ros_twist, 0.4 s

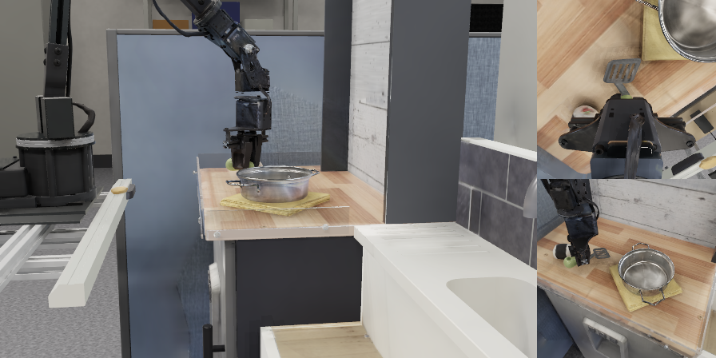R 251 80 35, -1 0 -100, -67 -74 1, 15. Camera 163 -786 178, 14 97 -19, 99 -14 0

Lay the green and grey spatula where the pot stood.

twist: {linear: {x: -0.026, y: -0.001, z: -0.020}, angular: {x: 0.00, y: 0.00, z: -0.16}}
gripper: {position: 0.000}
